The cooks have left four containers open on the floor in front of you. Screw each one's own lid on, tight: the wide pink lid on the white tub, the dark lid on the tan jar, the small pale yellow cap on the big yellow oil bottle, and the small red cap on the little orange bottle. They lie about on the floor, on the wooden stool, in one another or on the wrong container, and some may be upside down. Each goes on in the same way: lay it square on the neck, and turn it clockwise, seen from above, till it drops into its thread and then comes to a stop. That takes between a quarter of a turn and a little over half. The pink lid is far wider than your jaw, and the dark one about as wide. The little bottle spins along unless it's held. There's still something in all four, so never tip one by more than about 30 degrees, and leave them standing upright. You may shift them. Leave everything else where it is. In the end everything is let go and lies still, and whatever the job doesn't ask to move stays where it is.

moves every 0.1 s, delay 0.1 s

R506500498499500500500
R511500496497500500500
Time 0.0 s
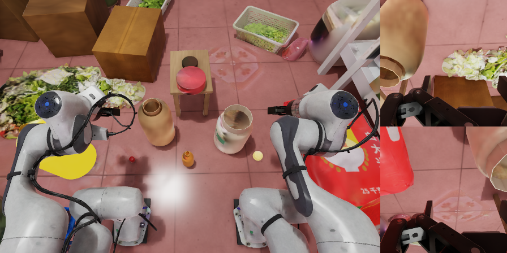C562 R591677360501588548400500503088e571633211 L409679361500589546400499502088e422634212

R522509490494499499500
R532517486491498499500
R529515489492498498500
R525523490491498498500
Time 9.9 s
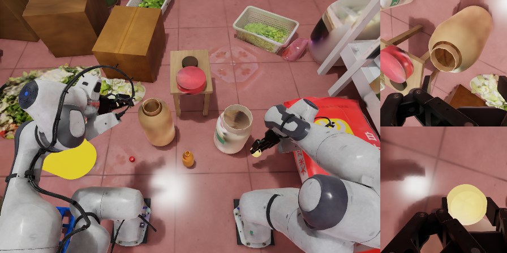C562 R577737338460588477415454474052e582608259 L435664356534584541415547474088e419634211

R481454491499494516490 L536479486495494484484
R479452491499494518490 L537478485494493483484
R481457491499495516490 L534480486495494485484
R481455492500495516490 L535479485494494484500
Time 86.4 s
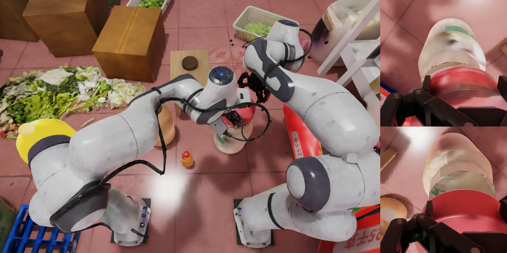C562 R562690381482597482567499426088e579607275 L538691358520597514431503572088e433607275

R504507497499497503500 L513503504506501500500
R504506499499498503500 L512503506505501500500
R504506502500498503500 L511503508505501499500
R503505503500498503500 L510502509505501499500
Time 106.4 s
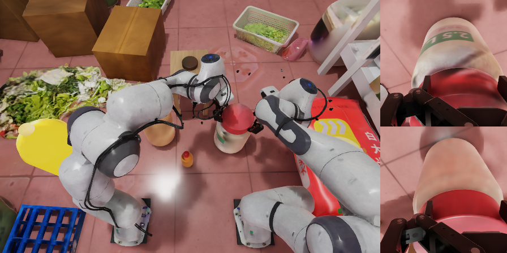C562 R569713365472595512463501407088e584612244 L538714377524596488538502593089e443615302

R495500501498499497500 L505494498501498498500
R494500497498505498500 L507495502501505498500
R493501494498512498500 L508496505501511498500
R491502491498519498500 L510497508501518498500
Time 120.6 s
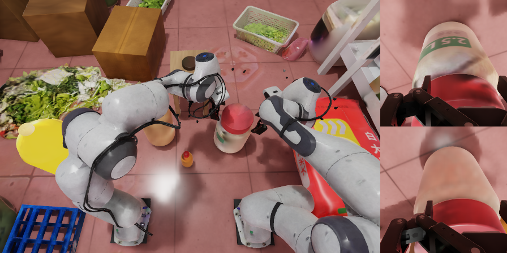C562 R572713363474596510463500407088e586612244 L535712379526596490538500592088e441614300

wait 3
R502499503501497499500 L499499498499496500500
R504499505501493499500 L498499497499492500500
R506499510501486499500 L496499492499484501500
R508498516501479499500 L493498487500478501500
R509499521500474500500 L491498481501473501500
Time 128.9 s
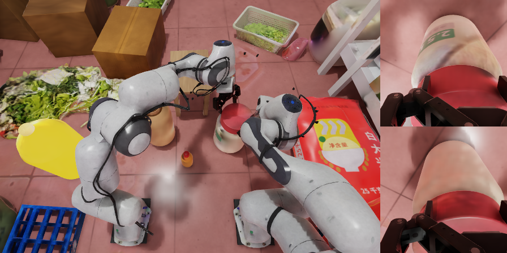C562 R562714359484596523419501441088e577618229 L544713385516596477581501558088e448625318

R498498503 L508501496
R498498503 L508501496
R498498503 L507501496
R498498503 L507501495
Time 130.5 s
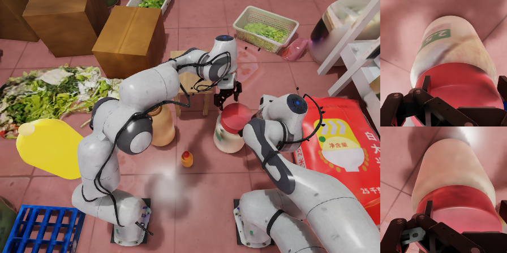C562 R561705355482595525418500442088e577623222 L544706388516596477582500557088e448627320

R516474489498500498500 L474454525501487503500
R516487491497500497500 L465466531501481505500
R516496492496500497500 L458475536501477507500
R515500493496500497500 L452483540501474507500
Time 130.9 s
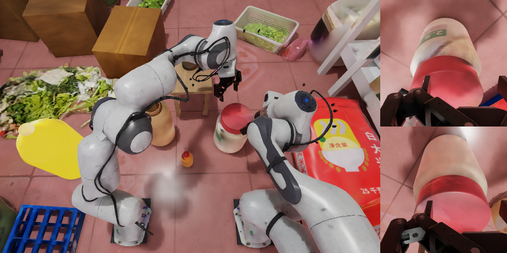C562 R561698354482594527418501442088e577627217 L541695395517596479574502567088e448627320

R516500493496500497500 L449487542501473508500
R516500493496500497500 L448489542502472508500
R516500493496500497500 L448490542502472508500
R514500495496500497500 L449490541502472507500
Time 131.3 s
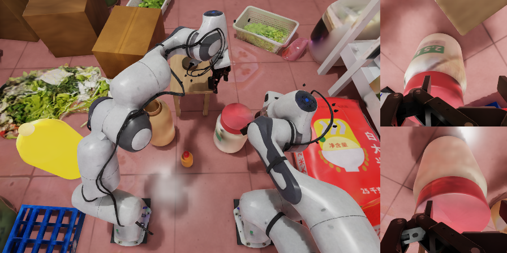C562 R563698353482595525418500443088e577627217 L532693406516597484554505584088e446627321

R510499497498499498500 L450490541502472506500
R505499499 L450490542502472506500
L450491543502471506500
L450491544502471505500
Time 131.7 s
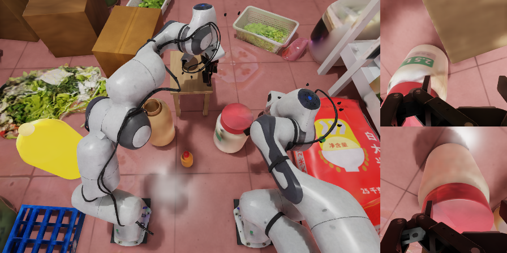C562 R566698353484596524418500443088e576627217 L522691416516598490530505595088e445628323

L451491543502471505500
L450491543502472504500
L450491543502472504500
L450491543502471503500
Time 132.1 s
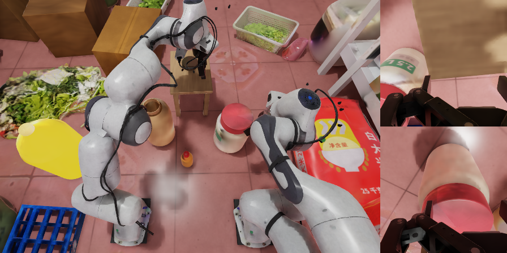C562 R566698352484596524418501442088e576627217 L513690427515599495504505600088e444630326

L449491544502471503500
L451491542502472503500
L453492538502475503500
L458493532502479502500
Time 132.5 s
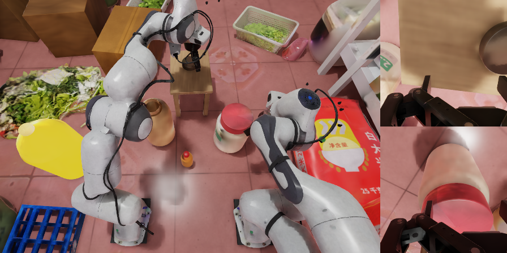C562 R566698352484596524419501442088e576627217 L503689439515599500478503598088e443633329

L462494527501482502500
L465495523501484502500
L468495520501485502500
Re495498502 L469496517501487502500
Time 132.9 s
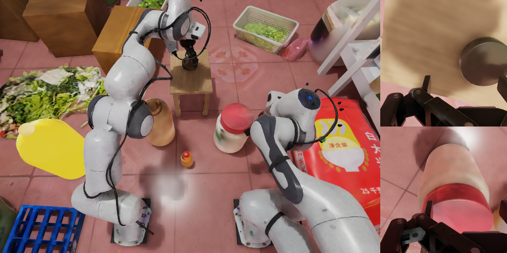C562 R566698352484596524419501442088e576627217 L499689444515599502466503594088e443636332

Re495498502 L470495515501489502500
L472494513501491502500
L472495512502491502500
L472496512502491502500
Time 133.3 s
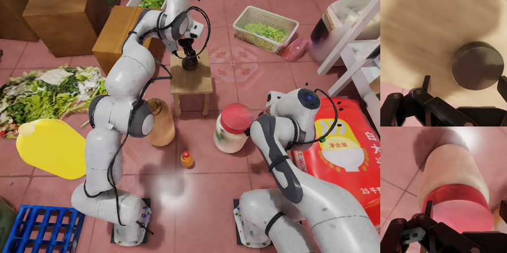C562 R566698352484596523419501442088e576627217 L497690447514599503459503591088e443637333

L471497513502490502500
L473496512502492502500
L474496510502494502500
L476494509502495502500
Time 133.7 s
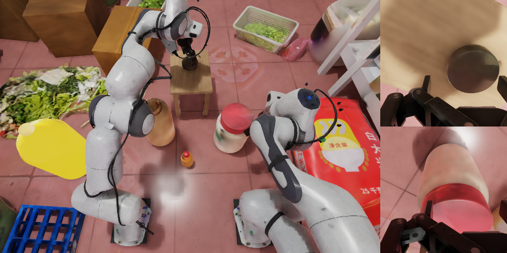C562 R565698352484596523419500442088e576627217 L496691448514599504455503589088e443638334

L477493508502495502500
L477493508502495502500
L477493508502496502500
L480493506501497502500
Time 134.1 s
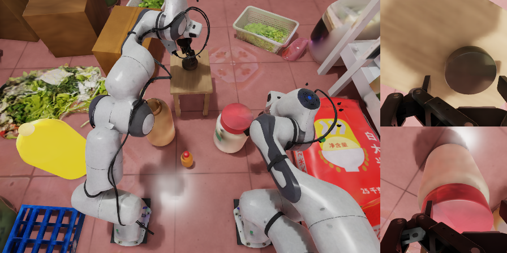C562 R565698353484596523419501442088e575627217 L494691449513599505453502588088e442638334

L486494503
L493496499
L498498497
L500499495
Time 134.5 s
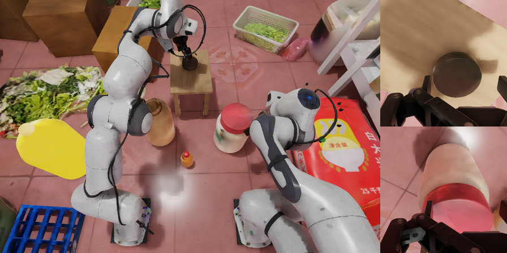C562 R565698353484596524419501442088e575627217 L490690451512599507451500587088e441638334

L500499495
L501499496
L501499497
L501500498
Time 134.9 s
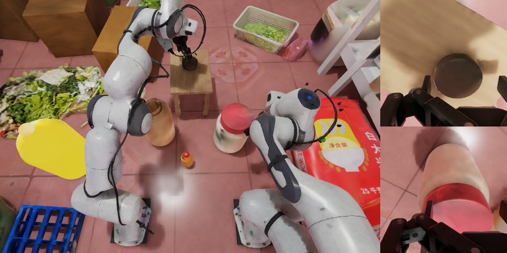C562 R565698353484596524419501442088e575627217 L490689450512599506451501587088e441638334

hold
hold
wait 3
L498509500
L497517500501499499500
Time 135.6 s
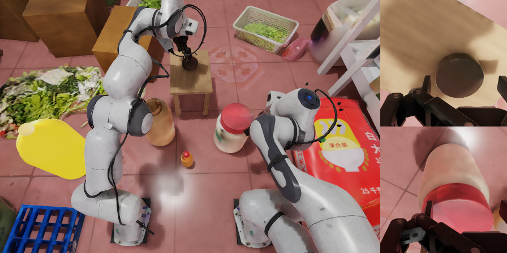C562 R565698353484596524419501442088e575627217 L490690450512599505451501587088e441637334

L496527500
L495533500
L495536499
L496536498
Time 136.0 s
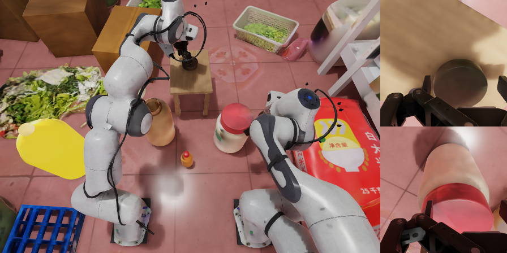C562 R565698353484596524419501442088e575627217 L490699450511599506451500587088e441636333

L497524499
L498514499
L498506500
L503500503
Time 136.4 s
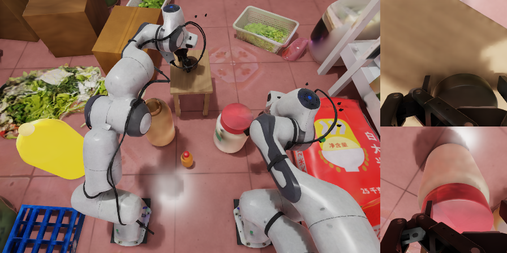C562 R565698353484596524419501442088e575627217 L489706450511599505451501587088e440636333

L508499507
L514498510
L518498513
L519499514
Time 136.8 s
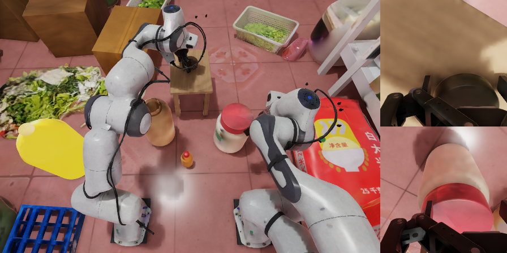C562 R565698353484596524419501442088e575627217 L491706450511599506451500587088e441636333

L518502515
L516504516
L514504516
L513504516
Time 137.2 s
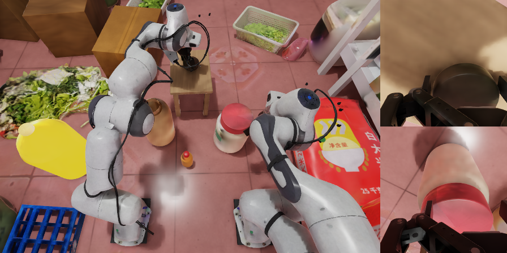C562 R565698353484596524419501442088e575627217 L494705451512599506451500587088e443639335

L513503515
L511503514
L508503512
L505503511
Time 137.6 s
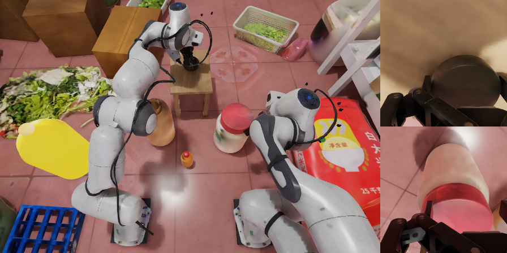C562 R565698353484596524419501442088e575627217 L497706453512599506451500587088e444642336

L504502509
L503502509
L503502508
L503502508
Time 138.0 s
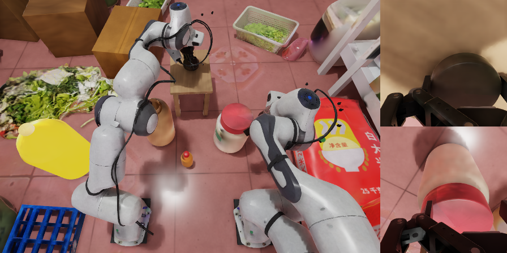C562 R565698353484596524419501442088e575627217 L497706453512599506451501587088e444643337

L503501507500500499460
L502499505500500499460
L501498503500500500460
L501498501500500500460
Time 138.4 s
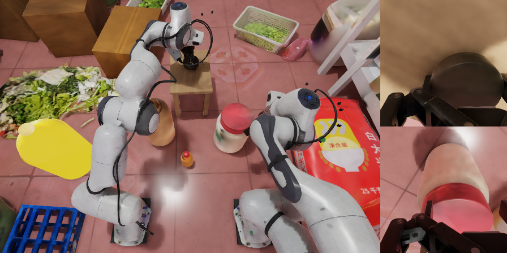C562 R565698353484596524419501442088e575627217 L498707455512599506451501587087e445646339

L501498499500501500460
L500498498500500500460
L500499498
L499499498
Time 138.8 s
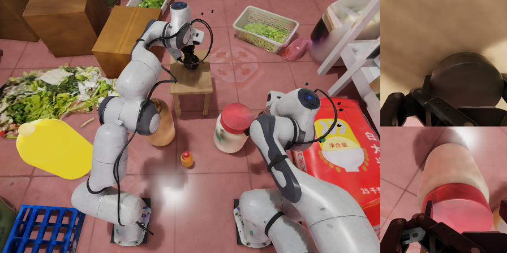C562 R565698353484596524419501442088e575627217 L498706456512599506451501587087e445647339

L499499498
L499499498
L499499498
L499499498
L499499498
L499499498
L499499498
L499499498
L499499498
L499500498
L499500498
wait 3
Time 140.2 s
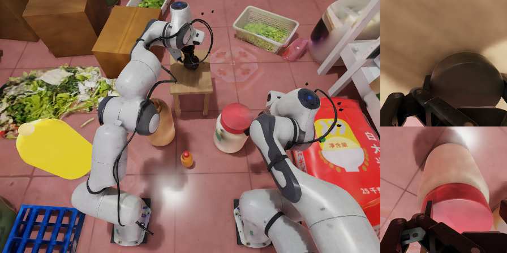C562 R565698353484596524419501442088e575627217 L498706455512599506451501587087e445646339

hold
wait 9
L500494500
L499487499500499500490
L495476493500494500490
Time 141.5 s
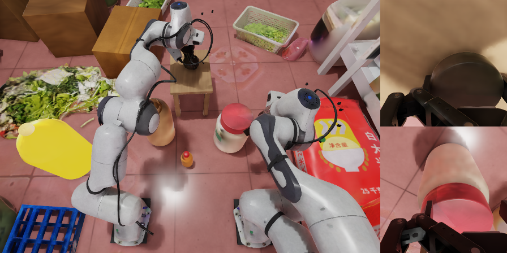C562 R565698353484596524419501442088e575627217 L498706455512599506450501587087e445645338

L490467487499489501490
L483469476498482501490
L476474466497478502490
L470483459496475502490
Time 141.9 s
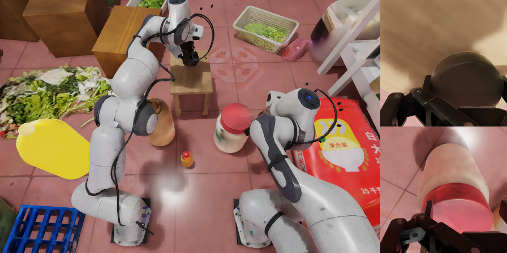C562 R565698353484596524419501442088e575627217 L496697452512599508438501578087e443639334

L467488456497474502490
L465492455497473502490
L466494454497473502490
L466494454498472501490
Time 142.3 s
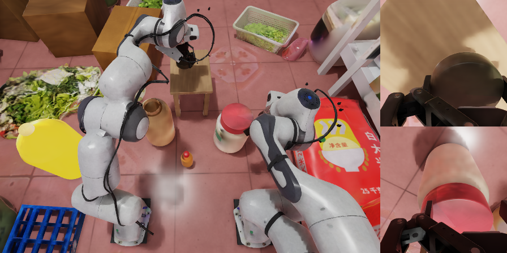C562 R565698353484596524419501442088e575627217 L488694442507599508421501562087e440628325

L468494455499472501490
L469493455500472501490
L469492456500473501490
L469491457501473501490
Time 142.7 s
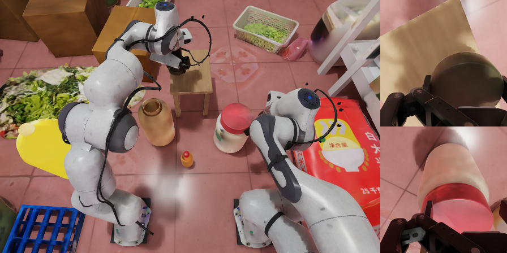C562 R565698353484596524419501442088e575627217 L478692429504600507406501533087e435617311

L469491458501473501490
L470491459501473501490
L470491459502473501490
L471490460502473501490
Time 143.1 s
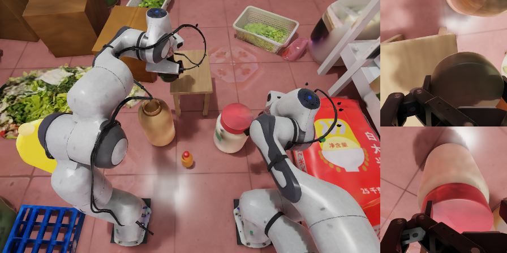C562 R565698353484596524419501442088e575627217 L469690417500600507400499505087e431611298

L471490460503472500490
L472490461503472500490
L471490461503473500490
L472490463503474500490
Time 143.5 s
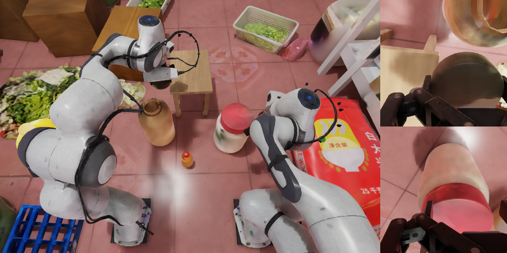C562 R565698353484596524419501442088e575627217 L460689405496600508403498476087e427608286

L474491467503477500490
L478492473503481499490
L481494479503484499490
L483495484503486499490
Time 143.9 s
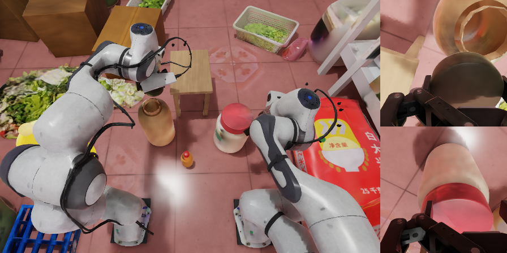C562 R565698353484596524419501442088e575627217 L454688395493599509410498456087e424607276

L486496488503488499490
L489496491502490499490
L490495493502491499490
L492494496502493500490
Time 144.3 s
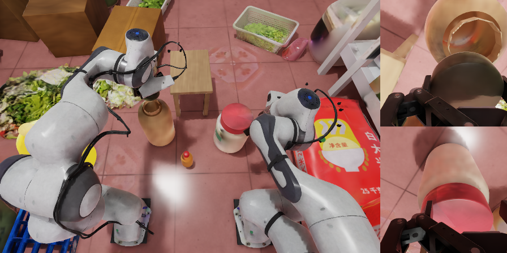C562 R565698353484596524419501442088e575627217 L450689391493599509415498447087e423607271

L493495497502494500490
L494495497503494500490
L494496497503493499490
L495495498502495499490
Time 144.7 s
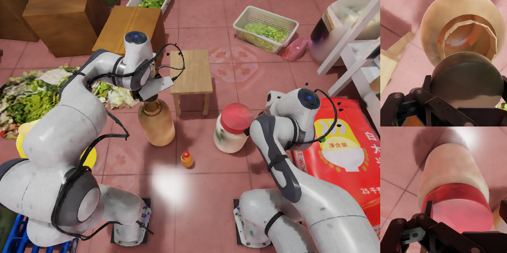C562 R565698353484596524419501442088e575627217 L449690389491599509419498442087e423607269

L496493500502497499490
L497492502
L498491503
L499492504
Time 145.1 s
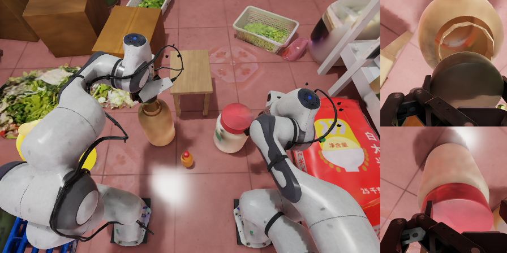C562 R565698353484596524419501442088e575627217 L448690388491599509420499440087e422607268

L499492504
L499492503
L499494503
L500496502
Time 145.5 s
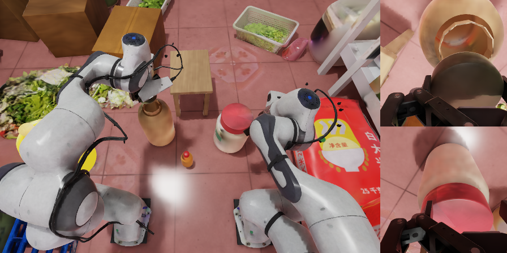C562 R565698353484596524419501442088e575627217 L448689389492599511420500440087e422607267

L500498502
L501499502
hold
hold
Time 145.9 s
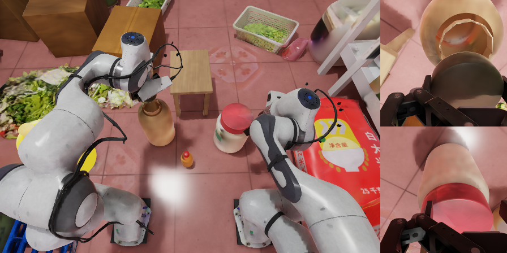C562 R565698353484596524419501442088e575627217 L448688389492599511420500440087e422607267

hold
hold
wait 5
L507508489
L512514479
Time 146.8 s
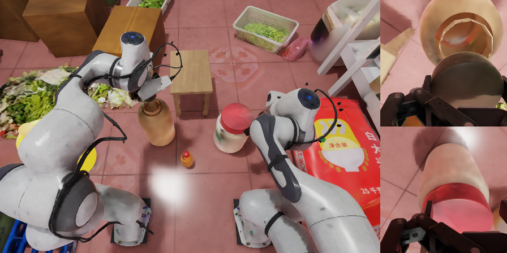C562 R565698353484596524419501442088e575627217 L448688389492599511420500439087e422607267

L513514477
L513514475
L511512476
L508508481
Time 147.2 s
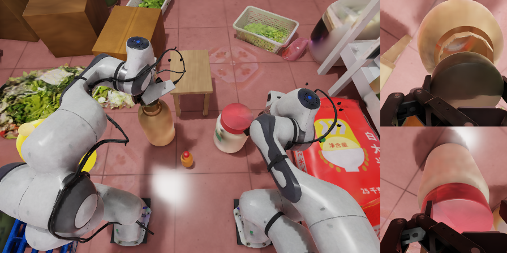C562 R565698353484596524419501442088e575627217 L451693385491599508421497439087e422607266

L505506485503500499490
L504504489503500498490
L503504491503500498490
L503505492503500498490
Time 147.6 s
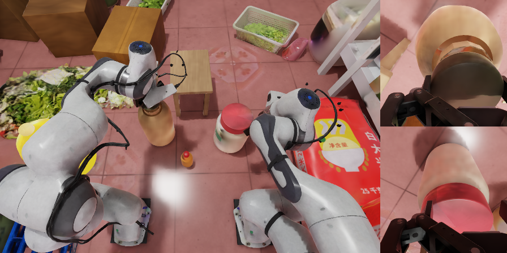C562 R565698353484596524419501442088e575627217 L451694383490599508421497439087e422607265

L503505492503500498490
L503509492503500498490
L503511492503500498490
L503510492503500499490
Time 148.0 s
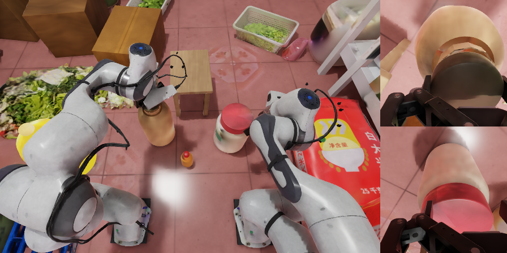C562 R565698353484596524419501442088e575627217 L451696383491599508421497439087e422607265

L503510492503500499490
L502512491
L502515492
L501518491
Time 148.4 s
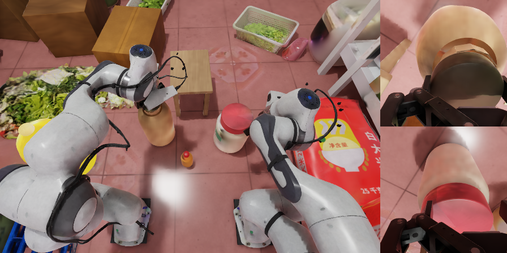C562 R565698353484596524419501442088e575627217 L452697383491599509421498439087e422607265

L501521491
L501522491
L501522491
L501522491
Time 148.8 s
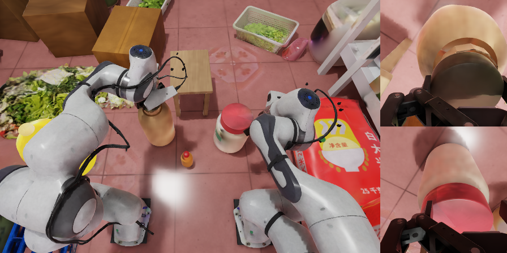C562 R565698353484596524419501442088e575627217 L452697383491599510421499439087e422607265

L501522491
L501522491
L501522491
L501522491
L501522491
L501522491
L501522491
L501522491
L501522491
L501522491
L501522491
L500500500500500500490
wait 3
L500498500
L500496500
L500495498501500500490
L500496496
L499497493
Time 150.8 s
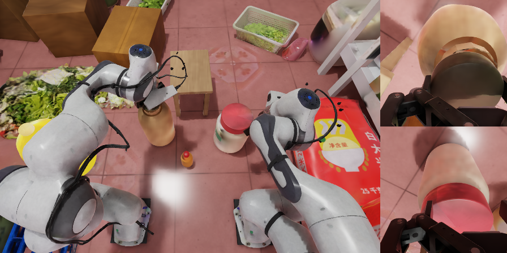C562 R565698353484596524419501442088e575627217 L452696384491599510421499439087e422607265

L499498490
L499498491
L499498491
L499498491
L499498491
L499498492
L499498492
L499498492
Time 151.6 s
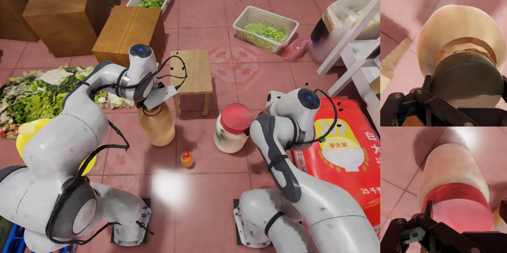C562 R565698353484596524419501442088e575627217 L452696383491599510421499439087e422607264

L499498493
L499499495
L499500497
hold
